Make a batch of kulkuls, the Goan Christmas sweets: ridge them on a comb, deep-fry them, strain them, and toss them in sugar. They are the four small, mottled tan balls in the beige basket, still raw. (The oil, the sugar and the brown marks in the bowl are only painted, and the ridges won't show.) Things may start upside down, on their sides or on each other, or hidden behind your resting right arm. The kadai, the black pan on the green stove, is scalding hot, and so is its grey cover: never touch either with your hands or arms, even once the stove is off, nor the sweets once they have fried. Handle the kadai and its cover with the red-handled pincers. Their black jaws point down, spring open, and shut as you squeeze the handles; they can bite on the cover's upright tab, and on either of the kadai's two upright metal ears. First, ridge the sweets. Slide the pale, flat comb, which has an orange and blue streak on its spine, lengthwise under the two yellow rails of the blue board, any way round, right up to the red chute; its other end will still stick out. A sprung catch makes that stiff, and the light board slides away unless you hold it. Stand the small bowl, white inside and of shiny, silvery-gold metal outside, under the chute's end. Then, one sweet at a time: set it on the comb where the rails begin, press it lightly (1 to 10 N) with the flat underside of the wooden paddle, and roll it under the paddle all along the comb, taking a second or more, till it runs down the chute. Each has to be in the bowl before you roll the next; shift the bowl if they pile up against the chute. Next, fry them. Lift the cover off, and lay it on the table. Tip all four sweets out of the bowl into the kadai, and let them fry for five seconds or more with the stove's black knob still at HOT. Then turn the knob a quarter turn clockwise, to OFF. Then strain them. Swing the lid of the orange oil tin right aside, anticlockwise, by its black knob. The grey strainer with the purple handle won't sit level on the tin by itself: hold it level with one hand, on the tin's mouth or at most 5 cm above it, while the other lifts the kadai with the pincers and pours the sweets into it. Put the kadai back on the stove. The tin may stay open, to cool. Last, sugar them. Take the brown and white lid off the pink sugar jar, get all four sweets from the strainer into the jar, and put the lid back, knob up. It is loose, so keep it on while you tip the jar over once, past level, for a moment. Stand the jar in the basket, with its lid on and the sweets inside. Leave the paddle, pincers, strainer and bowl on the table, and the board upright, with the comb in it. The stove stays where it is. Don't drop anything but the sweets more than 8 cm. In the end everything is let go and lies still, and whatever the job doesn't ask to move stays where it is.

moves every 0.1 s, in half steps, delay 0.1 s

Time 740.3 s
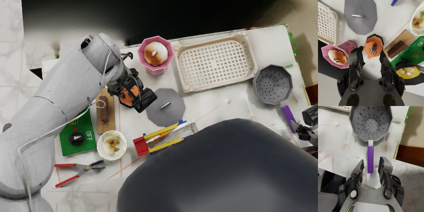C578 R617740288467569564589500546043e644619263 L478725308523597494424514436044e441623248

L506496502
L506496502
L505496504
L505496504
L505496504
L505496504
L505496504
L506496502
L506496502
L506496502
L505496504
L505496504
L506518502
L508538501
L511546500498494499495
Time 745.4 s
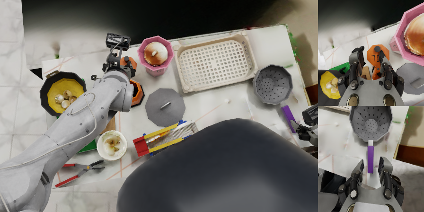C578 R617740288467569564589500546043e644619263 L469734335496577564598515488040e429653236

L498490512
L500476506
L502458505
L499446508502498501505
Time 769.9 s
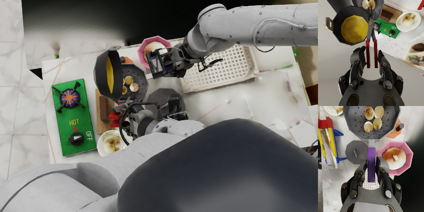C578 R505721322448584484470500595024e592618303 L474686281443571541508555417033e472577231

L442494496501496462490e356490458
L445502493500498460490
L443500494501498462490
L442500496501496462490
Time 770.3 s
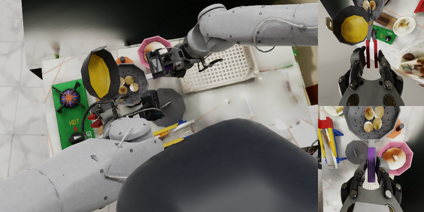C578 R505721322448584484470500595024e592618303 L463685281465584542522551417033e445574221

L444502497501496462490
L444504495502496460490
L444504495502498460490e397548414
L444506497502496460490e408558415
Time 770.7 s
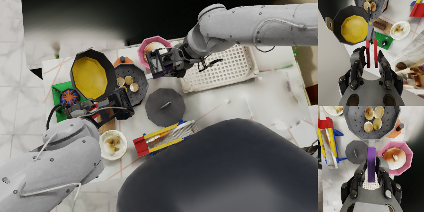C578 R505721322448584484470500595024e592618303 L453686281489590542535543417033e425578206

L447508500502496460490
L447512500500496460490
L447514500500496460490
L445516499502496460490
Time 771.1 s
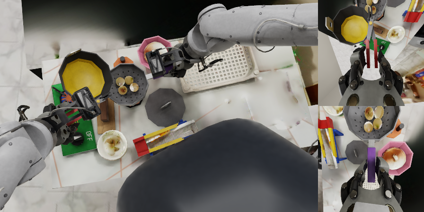C578 R505721322448584484470500595024e592618303 L443688280516589542546531417033e410590191

L445516499502496460490e463566457
L443520498500498464490
L441524500500498464490
L441532498499502474490
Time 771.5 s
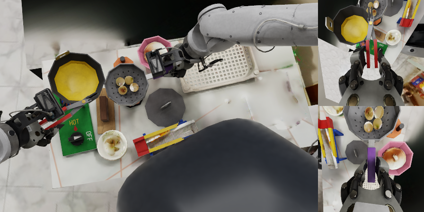C578 R505721322448584484470500595024e592618303 L432691280540581542553518417033e403601184

L441540498499506485490
L448544498500510489490
L449548499499512491490
L451550499497512490490
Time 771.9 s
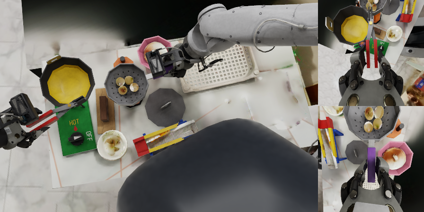C578 R505721322448584484470500595024e592618303 L421699279551576539549512414033e401609188

L452550502497512490490
L471532502498508495490
L476528502498506495490
L477526504499508491490e512516555
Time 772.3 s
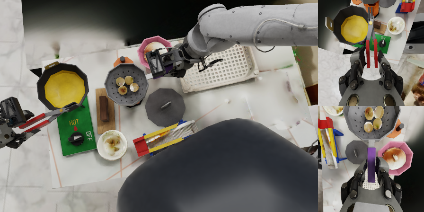C578 R505721322448584484470500595024e592618303 L413707279558574534542508410033e401615198

L474532501498508495490e515518559
L482526498498506499490
L485520499499504497490
L489518502
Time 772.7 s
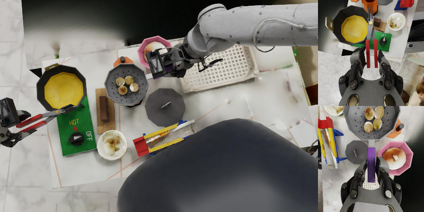C578 R505721322448584484470500595024e592618303 L409712280562572531538507408033e403619207

L490516503499502497490
L493512502499504496490e513512535
L492510504e515510535
L491514501498504499490
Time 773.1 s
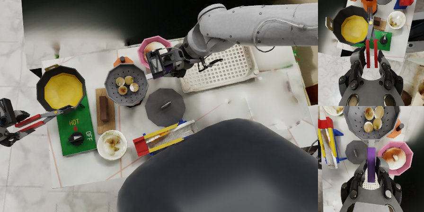C578 R505721322448584484470500595024e592618303 L407714280565570529536506407033e405623212

L492512499
L496510501
L497504501
hold
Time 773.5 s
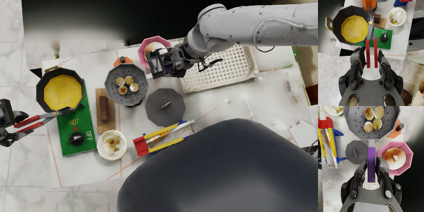C578 R505721322448584484470500595024e592618303 L405717280565570528534505406033e406625215

hold
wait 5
L500514500
L500526500501500498490
L501530498
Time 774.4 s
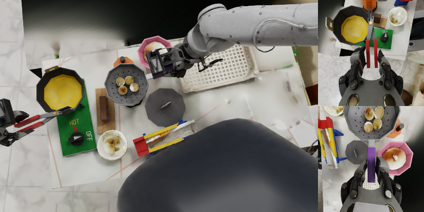C578 R505721322448584484470500595024e592618303 L405718280566570528535505406033e406627215

L501524498499498497490
L500512500
L500510500
L501510503
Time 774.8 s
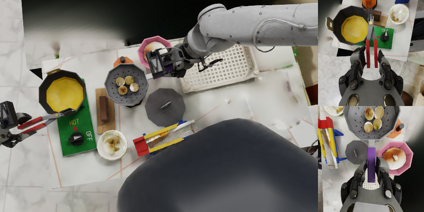C578 R505721322448584484470500595024e592618303 L405722280566569528535504407033e407631217

L502514501
L502514501
L500510500
L499504502502504501514
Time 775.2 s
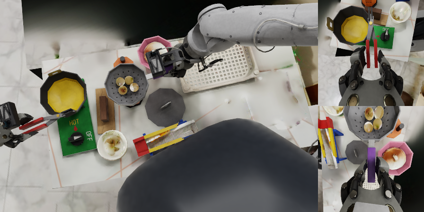C578 R505721322448584484470500595024e592618303 L405725280566569528535504407033e408634218

L499502502502508501512
L499502502499512502526
L498504499499514502516
L498504499499508502508
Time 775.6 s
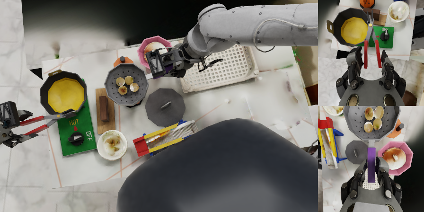C578 R505721322448584484470500595024e592618303 L405724281568569525529505405056e409636220

L497506497
L497504497
L499504497
L499504497
L499502497
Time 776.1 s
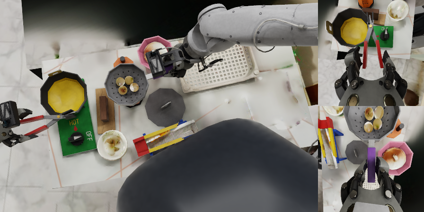C578 R505721322448584484470500595024e592618303 L405725281568569523527505404062e410638221

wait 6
R502498501 L501502498500498500490
R504494501 L501502498498498499490
R516474504500504500490 L498498499496496499487
R528456506 L498500499496496499491
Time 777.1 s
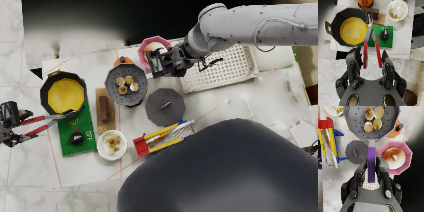C578 R505719322448584484470500596024e594617303 L405725280568569523528504404054e410637221

R543450511501508503490 L500484500498498499494
R554456515501512503490 L500470500
R564466517499514502490 L497456501
R564470517499514502490 L497452501
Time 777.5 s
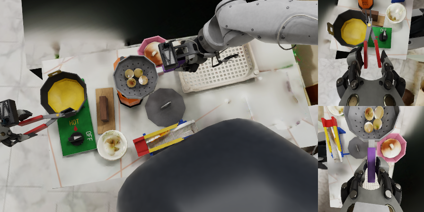C578 R515711324447584487476499597024e604613299 L405721280568570522529502404050e409634220

R568478518499514502490 L504456489503500499507
R568486516501514503490 L511464476503502497500
R570494517501514503490 L520478458502502494500
R570496517499514502490 L527488450504504495500
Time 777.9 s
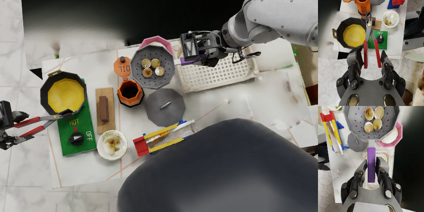C578 R528708328445583493486499599024e618614292 L407714277569569522528502404050e406625215

R570496517499516502490 L529492443505504493500
R570498517501516503490e564540453 L532494441503504492500
R565498515501514504490e560544454 L532500441503504492500
R561498514499514504490 L532502441505504493500
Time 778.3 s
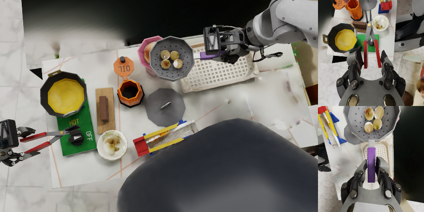C578 R543708331444583498496499600024e630619283 L413714265573565521525503403050e403619206

R553496513499510502490 L529514445505502493500
R544496514501510503490 L527526450505502493500
R534496512501508503490 L521544459502502494500
R529498508499506502490 L517556464499502496500
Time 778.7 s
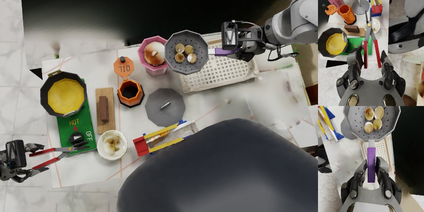C578 R553707333443582502503499600024e638627276 L419717254576561521522505403050e401619199

R523498508499506502490 L515562471
R521500508 L513564477501502498500e497548503
R516500504502504501490 L513564481e501552504
R514500503 L511562481501500496500
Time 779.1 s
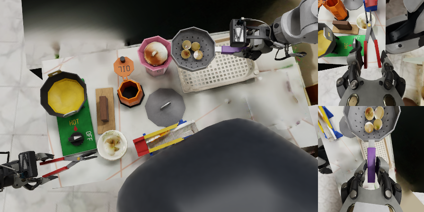C578 R558707334443582504506500600024e640632272 L422730249577560519521505402050e400626200

R509496503 L508554484
R511496504499502502490 L507546488
R512498507 L507536494
R511498504499504502490 L506530496
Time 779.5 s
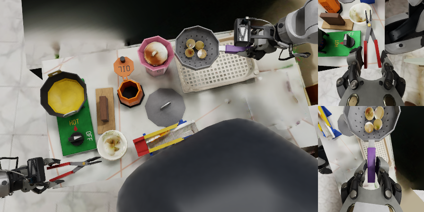C578 R561707335443582504508500600024e642636269 L423740246578559520521505402050e401634202

R508498503 L503526497
L503522499
L502518501
L501514503
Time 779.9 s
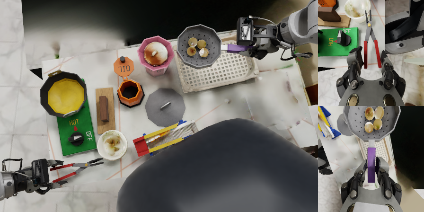C578 R562708335443582505509500600024e642638268 L424745245578559519521505402050e402639204

L501514503
L501512503e503520497
L501508503e502516494
L497508501501500498500
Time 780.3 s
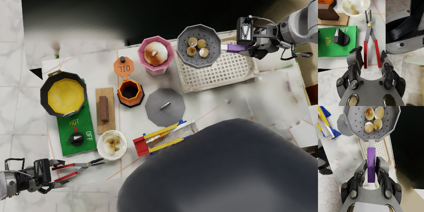C578 R562707335442582505509500600024e642638268 L424747245578559519520505402050e403641204

L496512499
L501510498
L502504501502500501535
L501500503502500501535
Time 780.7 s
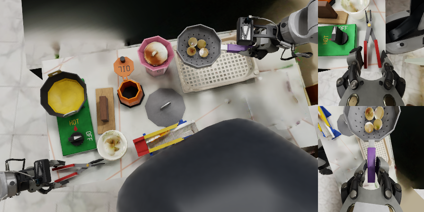C578 R562707335442582505509500600024e642638268 L424749245579559519520505402056e403644204

L501498503501498498522
hold
hold
hold
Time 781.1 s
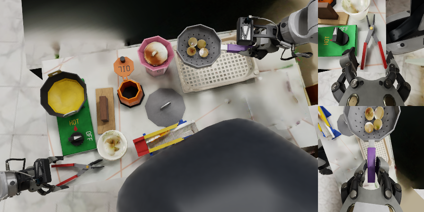C578 R562707335442582505509500600024e642638268 L424749245579558519520505402084e403643204

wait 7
L488478498
L477454494
L473440499
L479436505
L504442523501496504495
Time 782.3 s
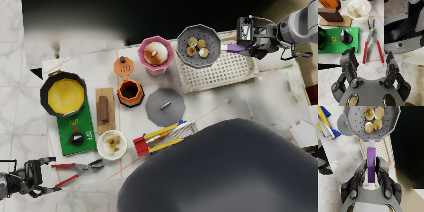C578 R562707335442582505509500600024e642638268 L420740244579558520521504402084e401637201

L524450539502492505495e490454464
L539450546503492503491e491464467
L538454548503492503494
L540452549501494503491
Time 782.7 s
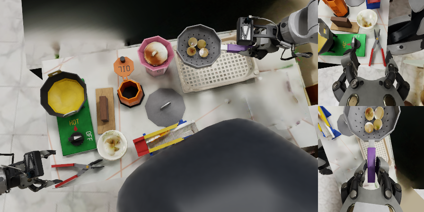C578 R562707335442582505509500600024e642638268 L425731251575561524526505404076e399628195

L539454546501494503494
L540458549503492503492
L540462549501492504494
L544464550501492504492
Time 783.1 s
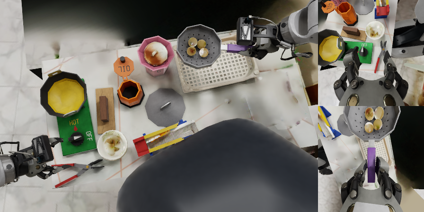C578 R562707335442582505509500600024e642638268 L432723260572563528533505406067e399623192

L545466551502492505495
L548474549501494504493
L547478553501494504495
L548484554501492504493e503500520
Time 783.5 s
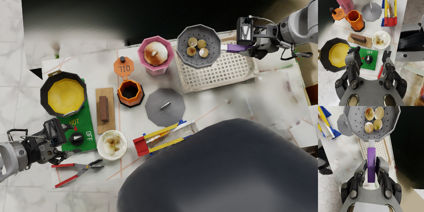C578 R562707335442582505509500600024e642638268 L440718270568566533539506408058e399620194

L549486552501492504495e503504520
L552492551501492504494
L551496553501492504500
L552500551499492504494
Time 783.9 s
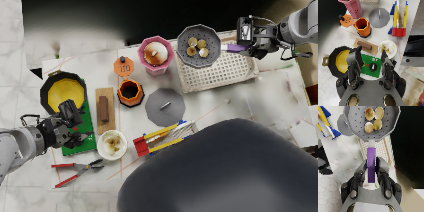C578 R562707335442582505509500600024e642638268 L449715282562568538546508412051e401620199

L551500548499492504500
L551500548500494506495
L550502550500492506500
L552500551499492504494e515516542
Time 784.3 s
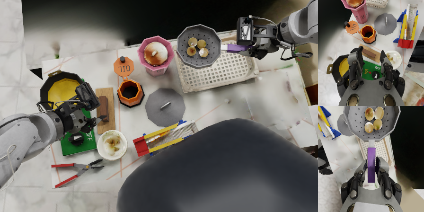C578 R562707335442582505509500600024e642638268 L458715293557570543553509415045e404619208

L552500549499492504495e517520540
L551500553501492504494
L552500551501492504500
L549500552500492506493
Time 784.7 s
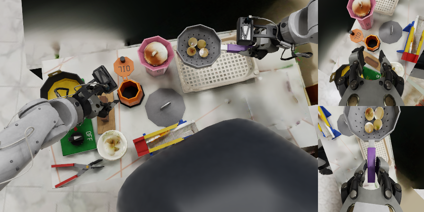C578 R562707335442582505509500600024e642638268 L468715303551572546558510419039e408622217

L549502552498492506495
L551500553499492504500e530522545
L551500553501492504500e532524541
L551500553501490504500
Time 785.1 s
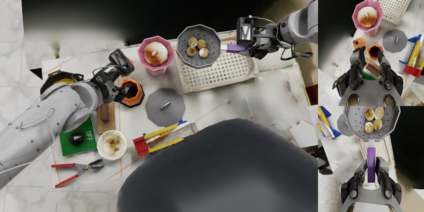C578 R562707335442582505509500600024e642638268 L477716314545575549564512424034e414624227

L552500551500490506500
L552500551499492504500
L552500551499492504500
L531500533501494504500
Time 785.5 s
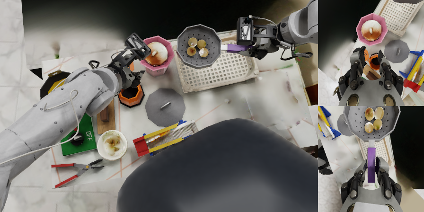C578 R562707335442582505509500600024e642638268 L486716325539576552569513429034e422627236

L529500525501496503500e523518519
L525502530499494504500e527522520
L532500529499496502500
L522498521
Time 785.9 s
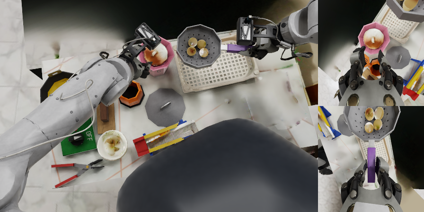C578 R562707335442582505509500600024e642638268 L491716331535577553571515432034e428630241

L516502514499496502500
L516502514
L519500513
L513500511499498502500
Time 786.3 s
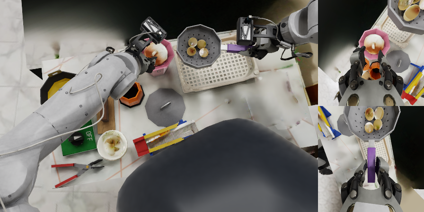C578 R562707335442582505509500600024e642638268 L494716335533578554573515433034e432631243

L514500509
L516500510
L513500511501498503500
L511502506
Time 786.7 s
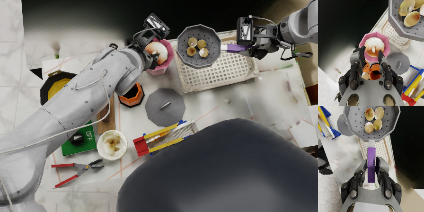C578 R562707335442582505509500600024e642638268 L496716337531578554574516434034e435632245

L508502501
L504500501
hold
hold
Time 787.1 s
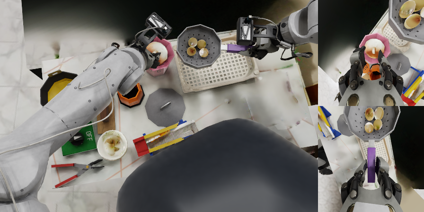C578 R562707335442582505509500600024e642638268 L497716338530578555574517435034e436632245

hold
hold
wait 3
L501518503
L504536508
